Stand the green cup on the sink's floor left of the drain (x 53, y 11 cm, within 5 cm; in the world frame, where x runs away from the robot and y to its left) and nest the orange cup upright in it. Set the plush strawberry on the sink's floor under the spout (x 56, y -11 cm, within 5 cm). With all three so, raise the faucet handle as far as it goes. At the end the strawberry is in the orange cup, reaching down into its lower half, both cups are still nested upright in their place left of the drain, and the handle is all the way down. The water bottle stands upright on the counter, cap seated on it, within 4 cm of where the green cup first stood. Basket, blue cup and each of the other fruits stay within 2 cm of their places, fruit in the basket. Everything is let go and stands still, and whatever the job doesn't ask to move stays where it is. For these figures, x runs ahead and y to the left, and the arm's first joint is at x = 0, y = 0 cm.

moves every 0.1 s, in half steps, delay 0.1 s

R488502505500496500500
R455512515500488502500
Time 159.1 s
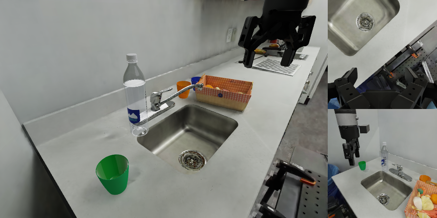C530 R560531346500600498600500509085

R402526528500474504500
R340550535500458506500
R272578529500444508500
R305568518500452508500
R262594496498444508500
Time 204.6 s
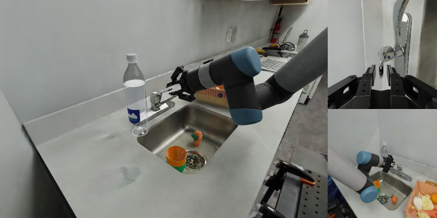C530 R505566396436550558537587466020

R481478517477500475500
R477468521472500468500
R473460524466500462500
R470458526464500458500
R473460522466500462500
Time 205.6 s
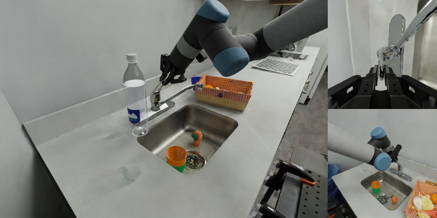C530 R498560403455579541558561446012

R498490502
R498492502
R498492502
R498492502
R498492502
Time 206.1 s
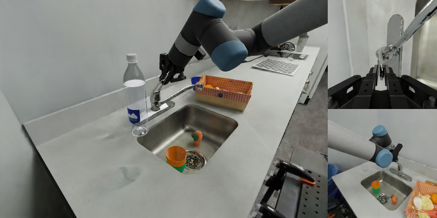C530 R498559403457582539560558444012

R498492502
R498492502
R504498494510500509500
R511504489517500517500
R517510483525500525500
R523516477528500530500
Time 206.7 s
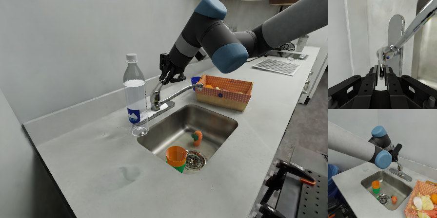C530 R498559402455579541558561446012

R529524476530500532500
R532530474530500532500
R532536474530500532500
R532542474528500532500
R532544474528500534500
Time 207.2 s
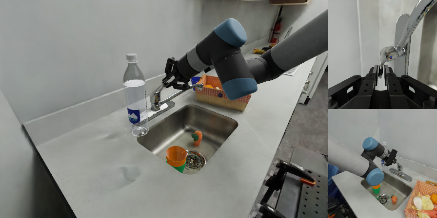C530 R501562399442561554545579459012

R530546474528500534500
R525542479522500527500
R521536483517500519500
R517528487509500513500
R515522491504502506500
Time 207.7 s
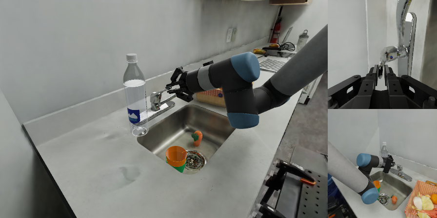C530 R504566397434545561533590470012

R510520493
R510516495
R508516496
R508516496
R508516496498500500540
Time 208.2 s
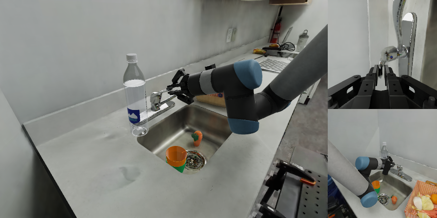C530 R505566396433541562531591472012

R508514496498500500540
R519500485496500498540
R532484474492500494540
R549456457490500491533
R563434444489500489518
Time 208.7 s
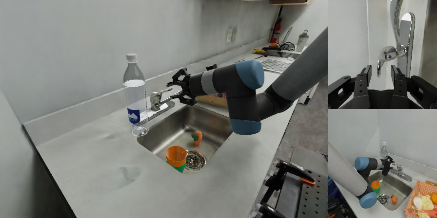C530 R507565394433543561532590471050

R568426440489500489500
R566426440489500489500
R551446455492500492500
R534466468494500494500
R521484481
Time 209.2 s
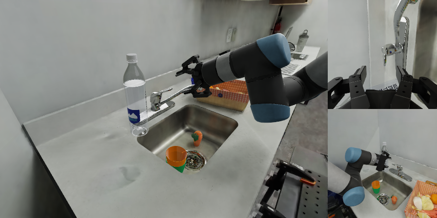C530 R515555387436549559536587467054

R513494491
R508498494
R506500496
R504502498
hold
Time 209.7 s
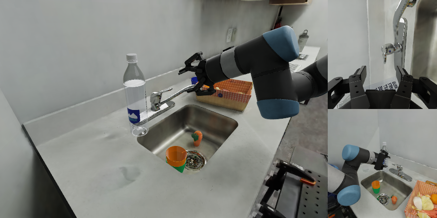C530 R517554386436550558537586466054

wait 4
R500514506496504498500
R507554524487512487500
R517614545474524470500
R535676560461534452500
R554730563450544431500
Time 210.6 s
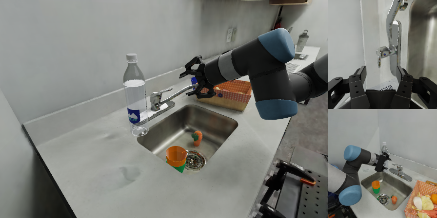C530 R518562389444559558541581458054

R575760555447548415500
R562706538458536429500
R573700520462534424500
R578680509467528422500
R578662501470524424500
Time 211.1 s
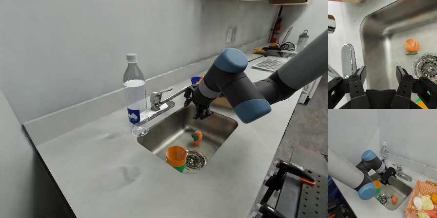C530 R529596396484586549554549431054

R566628496478518437500
R546584497485510455500
R526548498492504473500
R512526499497502486500
R502512498498500492500
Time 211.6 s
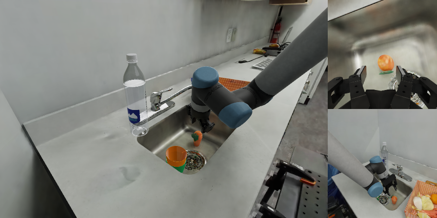C530 R537611396511591540559527424054

R498506500
R496504500
R496502500
hold
hold
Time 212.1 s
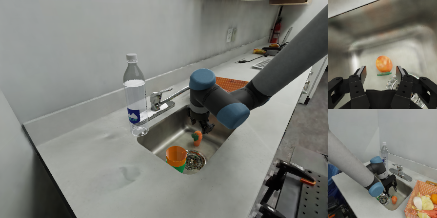C530 R537612395513591540559526424054

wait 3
R502502494500496502500
R503504490500494502500
R504514494500494502500
R506522500
R508530506
R509536511
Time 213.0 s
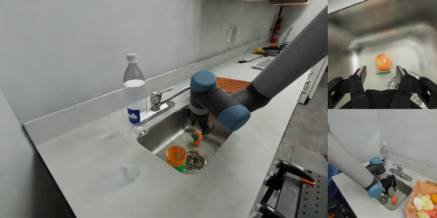C530 R536613395511591541561526425054

R509538515
R509540515
R509540517
R509540519
R509538519
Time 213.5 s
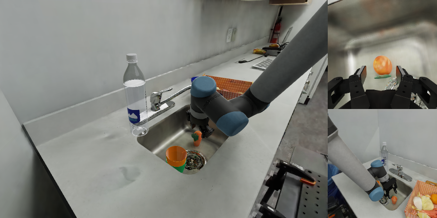C530 R537619397511591540561526425054

R509538521
R507534518
R507528516
R505520512500500500460
R506514508500500500460
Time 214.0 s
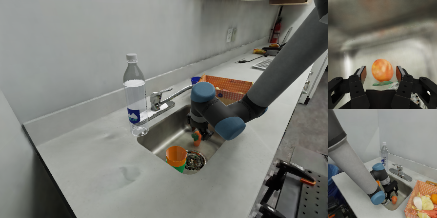C530 R538624399511591540561526425054

R504508506500500500460
R504506506
R500482496500498500460
R497458488500498500469
R487432455498488498469
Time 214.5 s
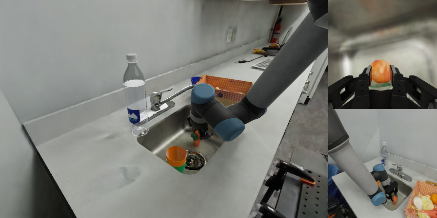C530 R538624399511591540562526426030

R476410426494478496469
R466400396492466492490
R457394377490458491490
R448394367491454489490
R440392364491452489490
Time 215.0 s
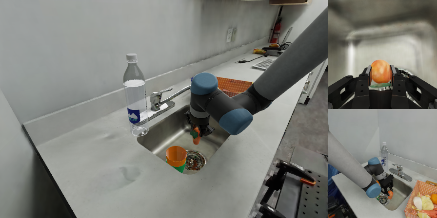C530 R533611387508592539573521435030

R452418395492462492490
R442418398492462492490
R432416402490460491490
R416410403490456491490
R401402404490454491490
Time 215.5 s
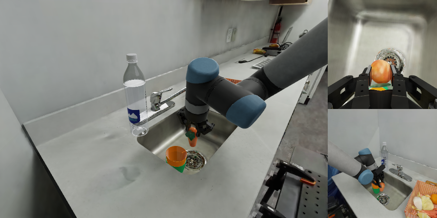C530 R525599372505593536585515449030

R403408414490458491490
R410416427492462492490
R435438448494472494490
R458458465496482498490
R477474481498490500490
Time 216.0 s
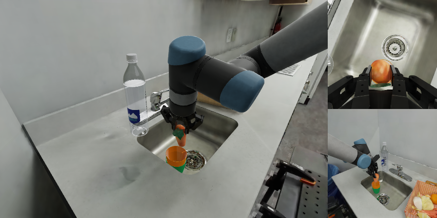C530 R512587360503595532594508468030

R489484489
R494488494
R496492496
R498492498
R498496498
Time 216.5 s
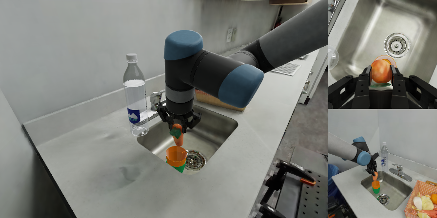C530 R510585359502595531595508470030

hold
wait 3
R502512502
R502522502
R502534502
R502544500
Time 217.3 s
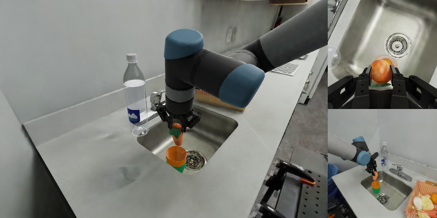C530 R510585359501595532595509470030

R502548500
R504552500
R504552500
R504554500
R504554500
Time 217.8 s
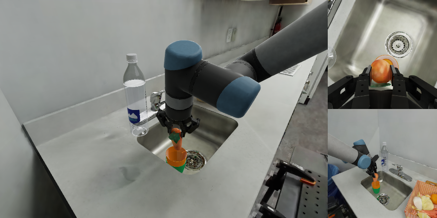C530 R509592359500595532595510470030

R504554500
R504554500
R506554500
R506554500
R506554500
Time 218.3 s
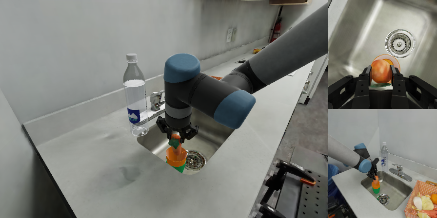C530 R509598359500595532595510470030

R506554500
R506554500
R506554500
R506556500
R506546500
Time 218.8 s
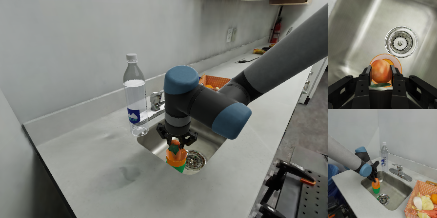C530 R509605360500595532595510470030

R506536500
R506528500
R508522500
R506518500
R506514500
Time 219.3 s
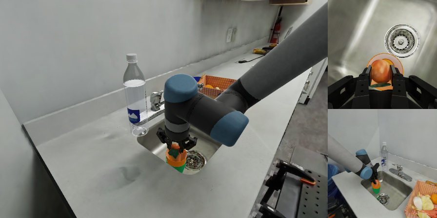C530 R509609360501595532595510470030

R506510500500500498522
R506510500500500498522
R504482500500500498523
R504456500500500498523
R496424502508488500525
